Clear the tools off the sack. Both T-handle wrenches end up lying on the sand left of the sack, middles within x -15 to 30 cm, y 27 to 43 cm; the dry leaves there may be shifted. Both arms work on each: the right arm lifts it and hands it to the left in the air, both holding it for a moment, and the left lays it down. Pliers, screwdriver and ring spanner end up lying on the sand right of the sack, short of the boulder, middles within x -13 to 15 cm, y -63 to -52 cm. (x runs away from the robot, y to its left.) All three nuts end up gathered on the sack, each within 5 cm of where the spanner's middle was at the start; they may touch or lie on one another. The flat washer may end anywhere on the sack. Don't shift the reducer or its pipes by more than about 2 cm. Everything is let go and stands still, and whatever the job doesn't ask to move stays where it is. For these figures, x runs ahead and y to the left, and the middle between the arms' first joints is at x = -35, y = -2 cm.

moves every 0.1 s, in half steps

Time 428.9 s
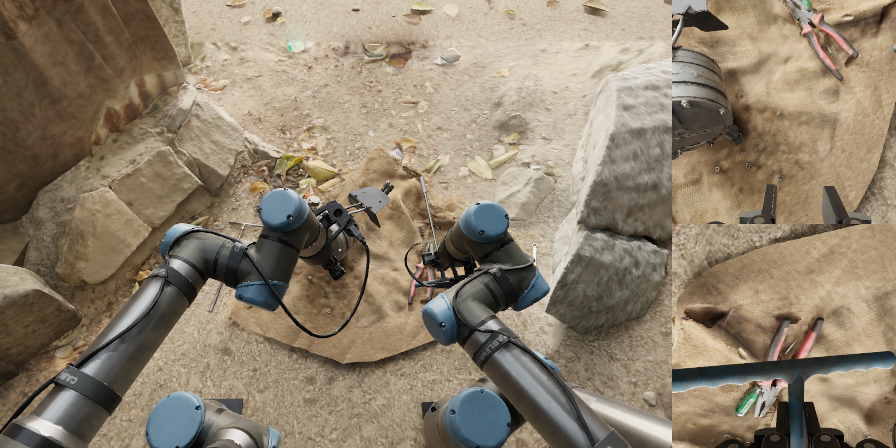C557 R567724362497598520401500488011 L501708354527595518559498419034

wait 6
R500500502
R496500502500494498490
R490498503498486498490
R481498504498476496490
R475498505496468498490
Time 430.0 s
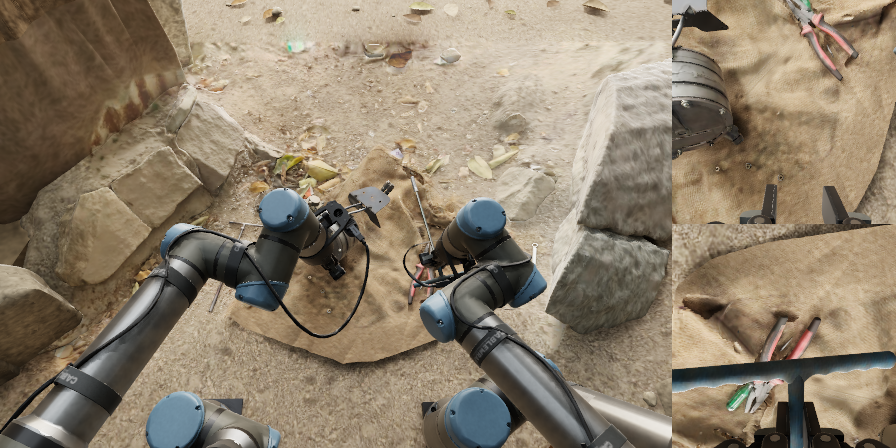C557 R564723363497598519403501477011 L501708354527595518559498419034

R469498505494462495490
R465498506494456495490
R461498506494450495490
R457498507494444495490
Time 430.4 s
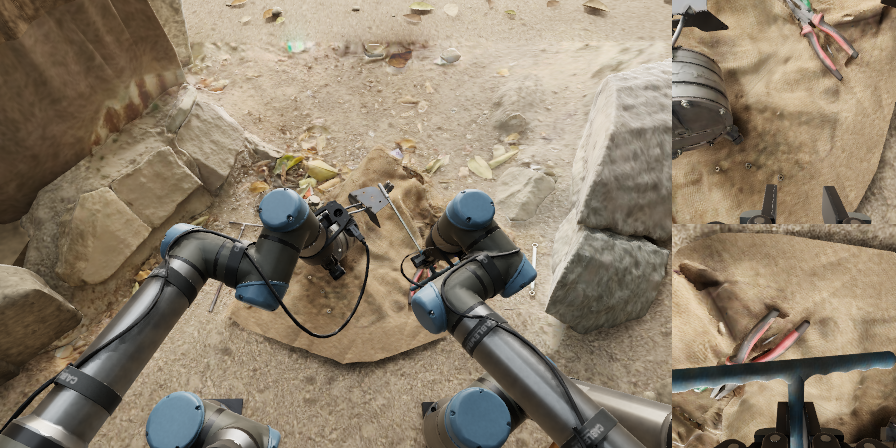C557 R558723364495599515413503450011 L501708354527595518559498419034

R453496507494442495490
R449498506494438495490
R447498506494436497490
R445500506494432497490
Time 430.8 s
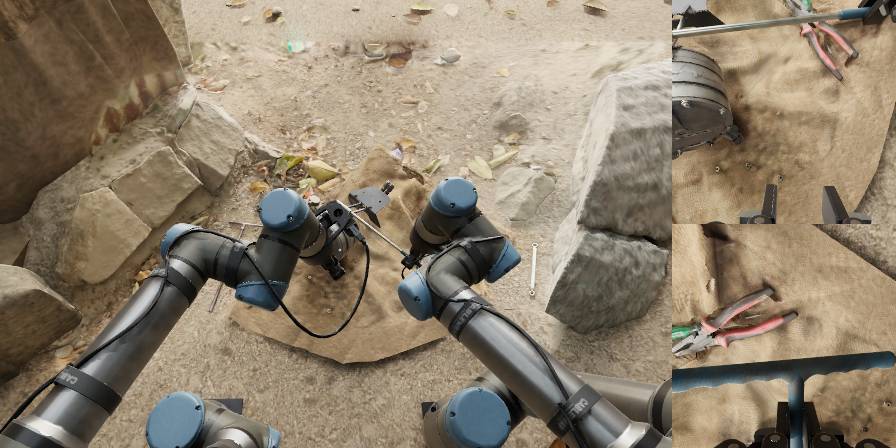C557 R549722365492599509440502420011 L501708354527595518559498419034

R445500506496432498490
R443500504496430500490
R443500504496432502490
R443502504496432502490
